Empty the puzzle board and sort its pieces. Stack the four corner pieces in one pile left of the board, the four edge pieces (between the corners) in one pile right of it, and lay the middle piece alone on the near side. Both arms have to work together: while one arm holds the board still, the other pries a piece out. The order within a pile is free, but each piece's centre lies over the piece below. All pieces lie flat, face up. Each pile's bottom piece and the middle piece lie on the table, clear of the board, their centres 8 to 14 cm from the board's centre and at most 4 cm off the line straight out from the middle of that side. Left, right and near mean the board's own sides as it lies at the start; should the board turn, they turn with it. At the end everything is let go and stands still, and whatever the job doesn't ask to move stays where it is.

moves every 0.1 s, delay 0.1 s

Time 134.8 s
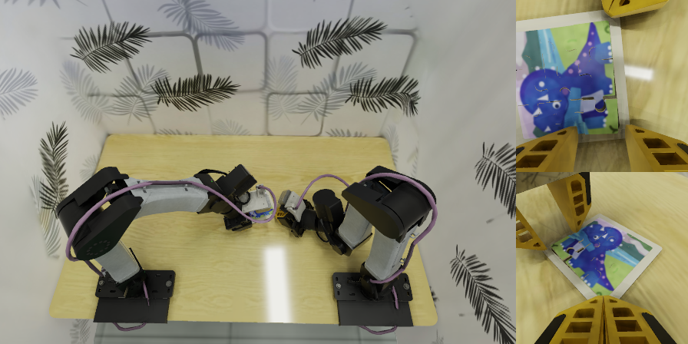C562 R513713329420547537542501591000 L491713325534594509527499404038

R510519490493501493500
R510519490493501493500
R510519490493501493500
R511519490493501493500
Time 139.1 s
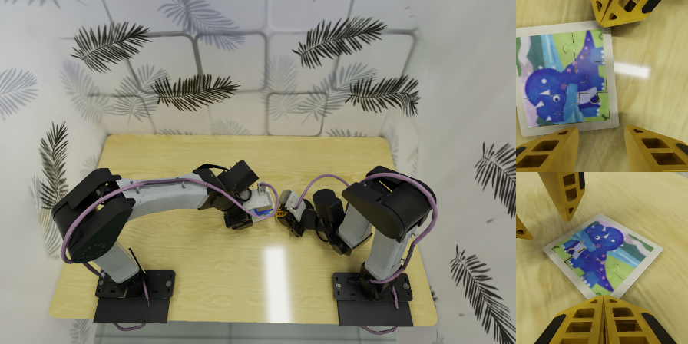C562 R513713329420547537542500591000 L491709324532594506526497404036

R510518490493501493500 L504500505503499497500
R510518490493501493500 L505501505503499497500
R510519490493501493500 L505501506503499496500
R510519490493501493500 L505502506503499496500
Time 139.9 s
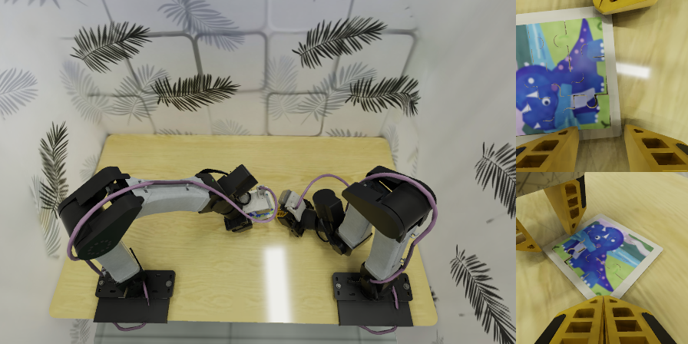C562 R513713329420547537542500591000 L491714324533594507526498404036

R510518490493501493500 L505497505503499497500
R510518490493501493500 L505496505503499497500
R510518490493501493500 L504496505502499498500
R510519490493501493500 L503496504502499498500
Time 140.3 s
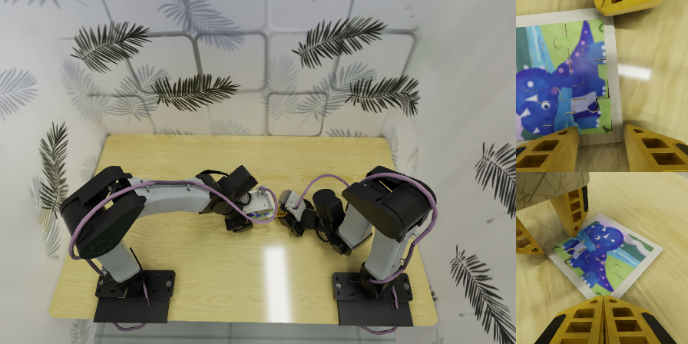C562 R513713329420547537542500591000 L491715324534594507526498404036

R510519490493501493500 L503495504
R510518490493501493500 L503495504
R510518490493501493500 L503496504
R510519490493501493500 L502496503
R510519490493501493500 L502496503
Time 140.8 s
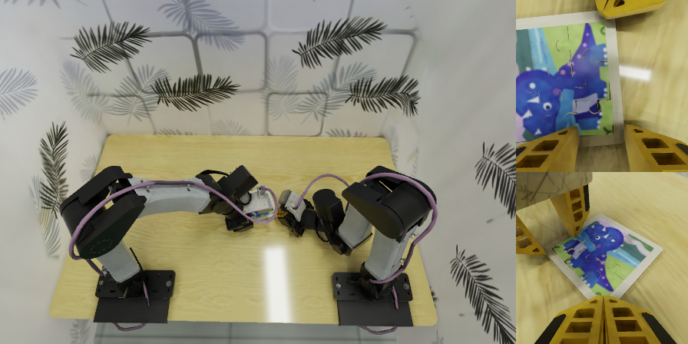C562 R513713329420547537542500591000 L492714325534594508527498404036

R510518490493501493500 L501496502
R510518490493501493500 L501497501
R510518489493501493500 L501497501
R510519489493501493500 L501497501
R510519489493501493500 L501497501
R510518490493501493500 L501497501
R511518490493501493500 L501497501
R511518490493501493500 L501497501
R510518490493501493500 L501497501
R510519489493501493500 L501498501
R510518489493501493500 L500498500
R510518490493501493500
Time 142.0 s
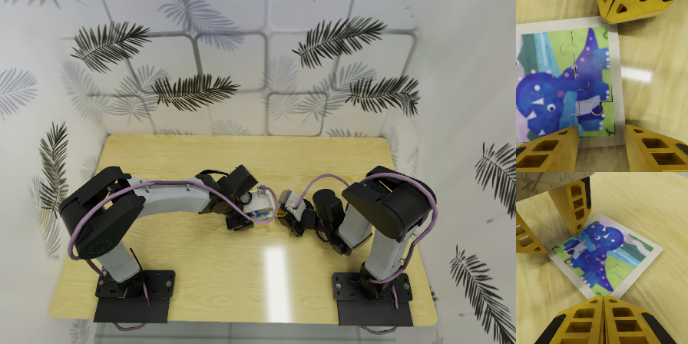C562 R513713329420547537542500591000 L492714325535593509527499404036

R510519490493501493500
R510519490493501493500
R510518490493501493500
R510518490493501493500
R510518490493501493500 L500499501500501500500
R510519489493501493500 L500498503500502500500
R510518490493501493500 L500499503
R510518490493501493500 L500501502
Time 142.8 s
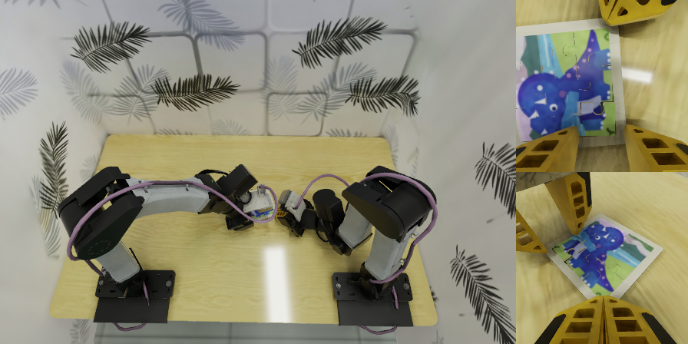C562 R513713329420547537542500591000 L492713326535593509527499404036

R510518490493501493500 L502501501
R510519490493501493500 L502501501
R510518490493501493500 L502501500
R510518490493501493500 L502501500
R510518489493501493500 L502501500
R510519490493501493500 L502501500
R510519490493501493500 L502501501
R510518490493501493500 L502501500
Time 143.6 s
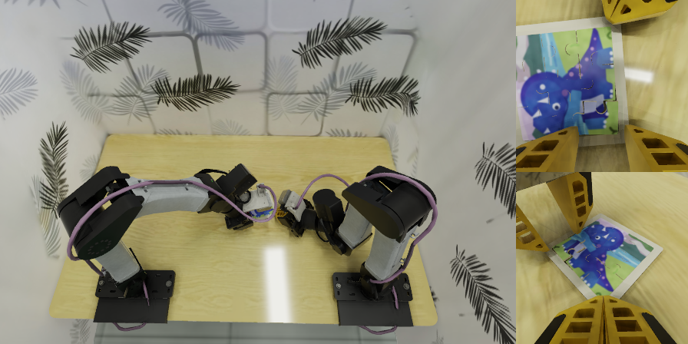C562 R513713329420547537542500591000 L491713326535593509527500404036

R510518490493501493500
R510518490493501493500 L501502500
R510519490493501493500 L501502500
R510518489493501493500
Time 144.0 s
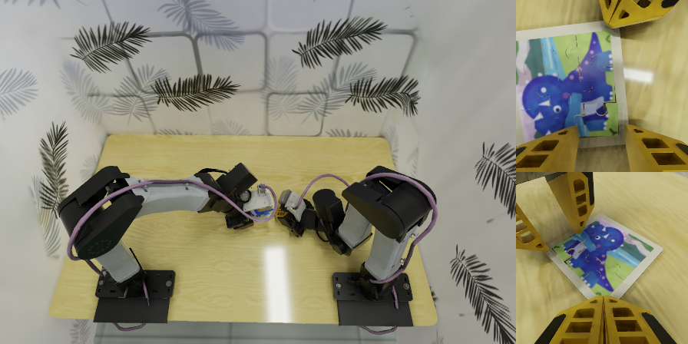C562 R513713329420547537542500591000 L492713326536593509525500403036

R510518489493501493500
R510518490493501493500
R510519490493501493500 L498503499
R510518490493501493500 L497506498499500502500
R510518490493501493500 L496508498
R510518490493501493500 L496508498
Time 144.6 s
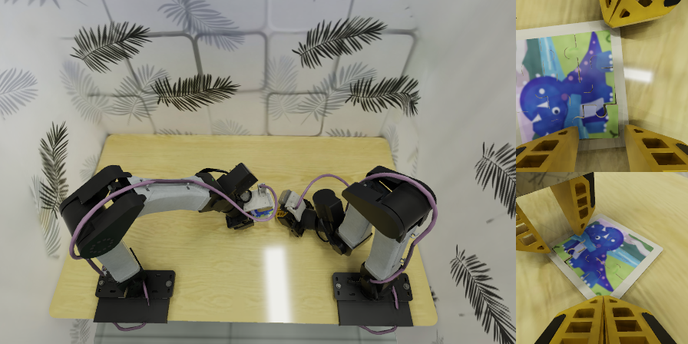C562 R513713329420547537542500591000 L492714326535593508525499403036

R510518490493501493500 L497505499
R510519490493501493500 L497504499
R510518490493501493500 L497504498
R510519490493501493500 L497504498500500501485
R510519489493501493500 L497504498500500501485
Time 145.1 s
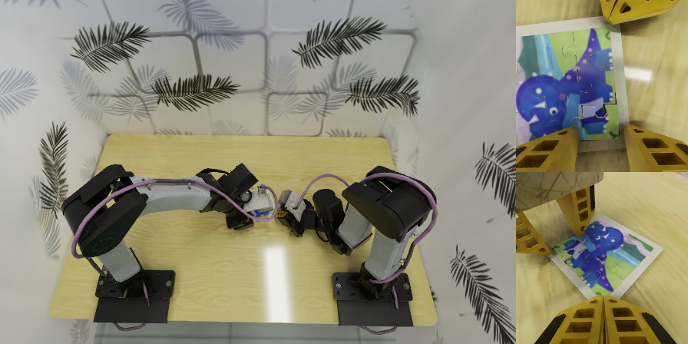C562 R513713329420547537542500591000 L492714326535593508525499403033

R510518489493501493500 L496504498500500501491
R510518490493501493500 L496504497
R510518490493501493500 L496504497
R510518490493501493500 L496504497
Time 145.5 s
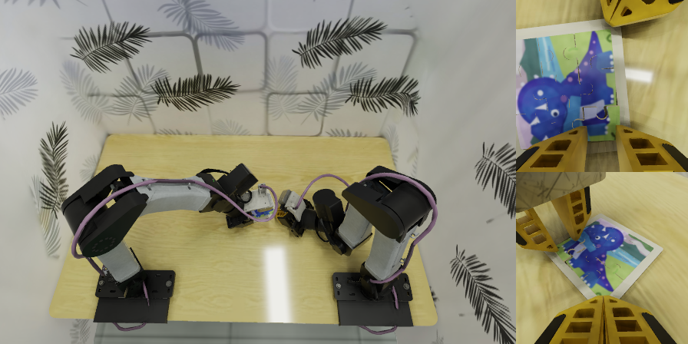C562 R513713329420547537542500591000 L492715326536593509525499403022

R510518490493501493500 L496504498
R510518490493501493500 L496504497
R510518490493501493500 L496504497
R510518490493501493500 L496504497
R510518490493501493500 L496504497
R510518490493501493500 L496504497
R510519489493501493500 L496504498
R510518490493501493500 L496504497
R510518490493501493500 L496504497499499502515
R510518490493501493500 L496504497499499502515
R510519489493501493500 L495504497499500502509
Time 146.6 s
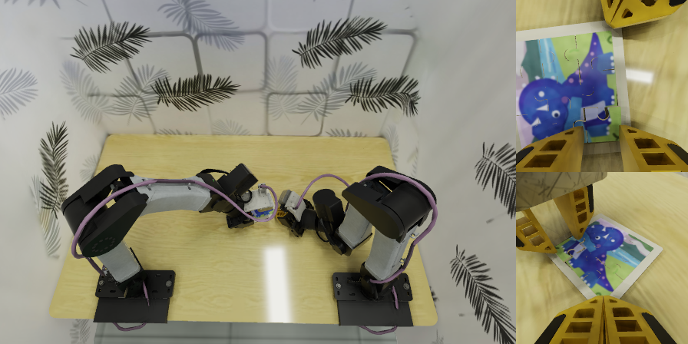C562 R513713329420547537542500591000 L492714327536593509525500403032

R510518490493501493500 L495504496
R510518490493501493500 L496504496
R510518490493501493500 L496503496
R510518490493501493500 L495497496
R510518490493501493500 L496491496
R510518490493501493500 L496477497
R510518490493501493500 L498462498
R510518490493501493500 L501461500
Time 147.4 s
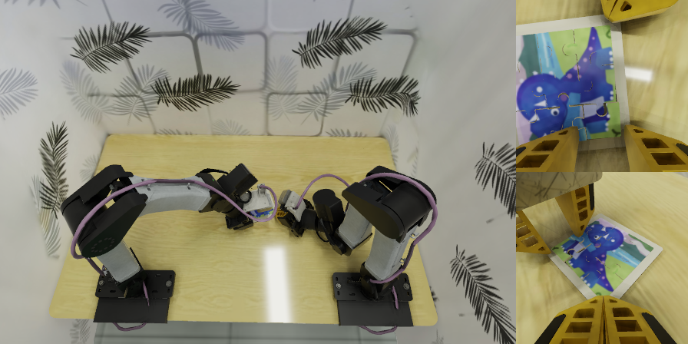C562 R513713329420547537542500591000 L491714325534594507525498403036

R510519489493501493500 L506464504502500497500
R510519489493501493500 L506482503503500497500
R510518490493501493500 L504496502502500497500
R511518490493501493500 L505501503502500497500
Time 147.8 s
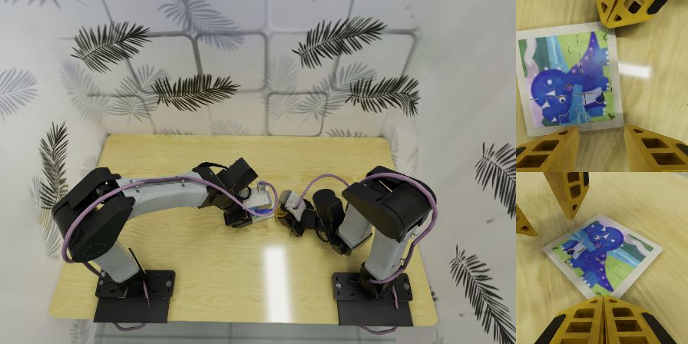C562 R513713329420547537542500591000 L491709325533594507525498403036

R510518490493501493500 L505501503502500497500
R510518489493501493500 L507502504503500496500
R510519489493501493500 L507502504503500496500
R510519490493501493500 L507503504502500497500
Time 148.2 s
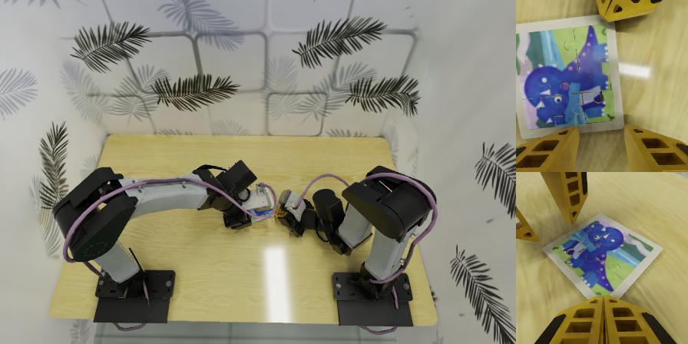C562 R513713329420547537542500591000 L490711325533594507525498403036

R510518490493501493500 L508501505502500497500
R510518490493501493500 L508501505502500497500
R510518490493501493500 L507502505502500497500
R510519490493501493500 L507501504502500497500
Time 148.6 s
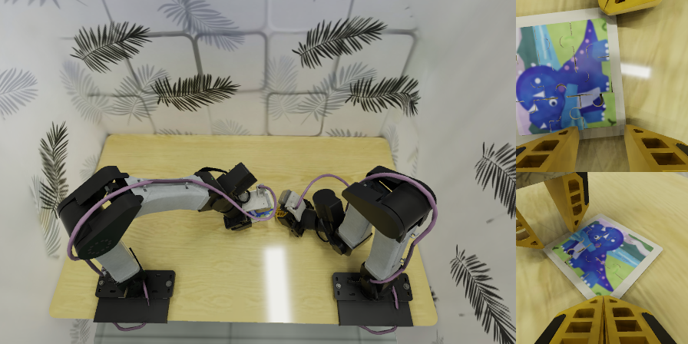C562 R513713329420547537542500591000 L490714325533594507525498403036

R510518490493501493500 L507499504502500497500
R510518490493501493500 L507496504502500497500
R510518490493501493500 L506495504502500497500
R510519489493501493500 L506495503502500497500
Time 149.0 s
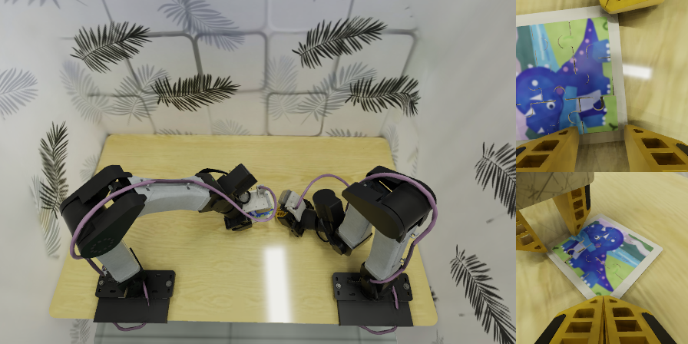C562 R513713329420547537542500591000 L491715325533594507525498403036

R510518489493501493500 L505495503502500497500
R510518490493501493500 L505496502
R511519490493501493500 L504496502
R510519490493501493500 L503496501
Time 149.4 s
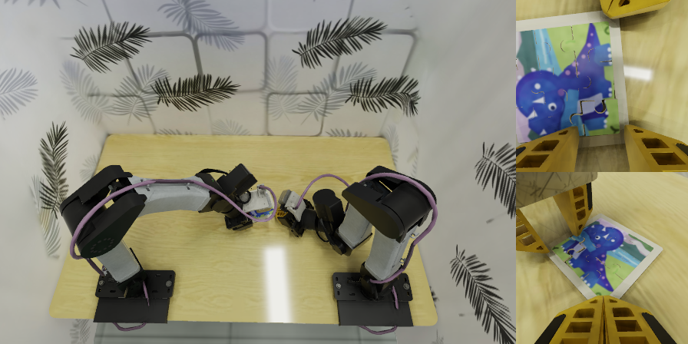C562 R513713329420547537542500591000 L491714326535594508525499403036

R510518489493501493500 L502497501
R510518489493501493500 L501497500
R510518490493501493500 L501497500
R510518490493501493500 L501497500
R510518490493501493500 L501497500
R510518490493501493500 L501497500
R510519490493501493500 L501497500
R510518490493501493500 L500498500
R510518490493501493500
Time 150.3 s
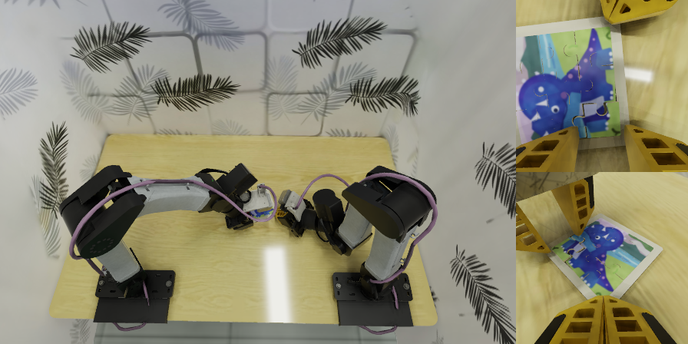C562 R513713329420547537542500591000 L492714326536593509525499403036

R510518490493501493500
R510518490493501493500
R510519490493501493500
R510519490493501493500 L499503498499497501500
R510518490493501493500 L499506498499494502500
R510518490493501493500 L498508497499492502500
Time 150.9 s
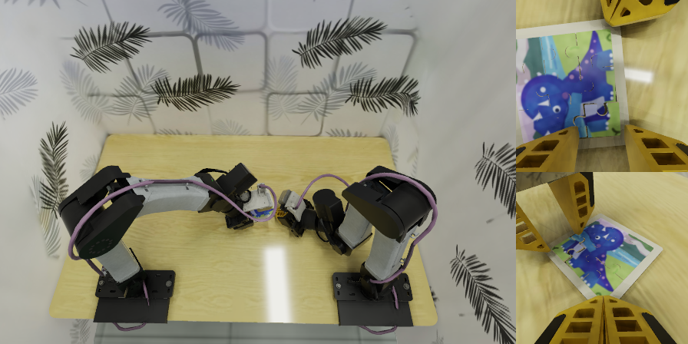C562 R513713329420547537542500591000 L492714326536593509527499404036

R510518490493501493500 L497508498500493502500
R510519489493501493500 L497507501500495502500
R510518489493501493500 L498504503501496502500
R510518490493501493500 L498504503501497502500
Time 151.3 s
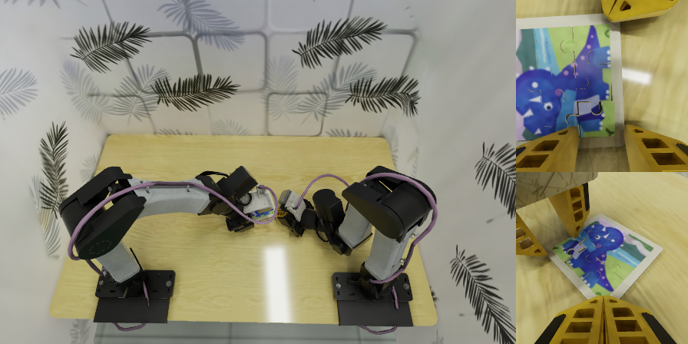C562 R513713329420547537542500591000 L492714325535593509531498405036

R510518490493501493500 L498504503501498502485
R510519490493501493500 L498504503501498502485
R510518490493501493500 L498504502501499502491
R510518490493501493500 L498504501
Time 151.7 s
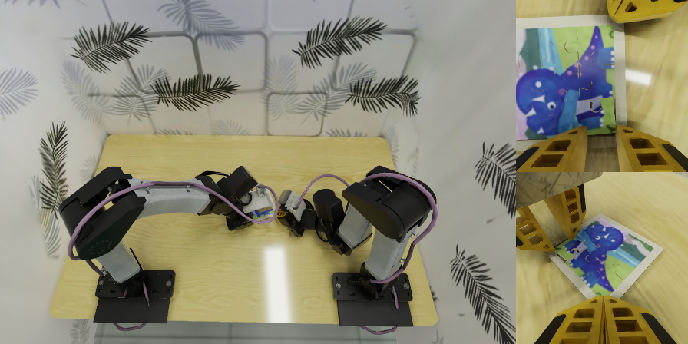C562 R513713329420547537542500591000 L492714325535593510532498405022

R510518490493501493500 L498504500
R510518490493501493500 L499504500
R510518490493501493500 L498504500
R510518489493501493500 L499503500
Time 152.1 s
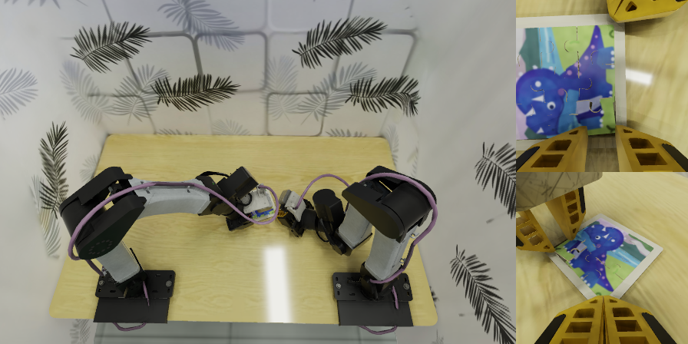C562 R513713329420547537542500591000 L492715325534593511532499405022

R510519489493501493500 L499503500
R510518490493501493500 L499503500
R510518490493501493500 L499503500
R510519490493501493500 L499503500
R510519490493501493500 L499503500
R510518490493501493500 L499503500
R510518490493501493500 L499503500499500501515
R510519490493501493500 L499503500499500501515
R510518490493501493500 L498503500499500501509
R510519489493501493500 L498503499
